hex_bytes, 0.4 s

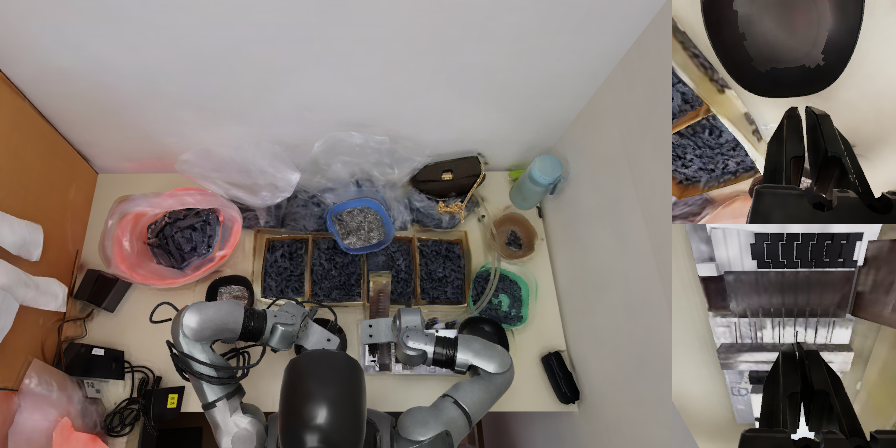R 145 1082 174, 1 100 -2, 2 2 100, 1. L -80 1033 174, -1 100 -2, -47 -2 -88, 5. Camera 1120, 0 92 39, 100 0 0

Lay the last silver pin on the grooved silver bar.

801800800800800800FFF7FF80A8067F48007FBF37
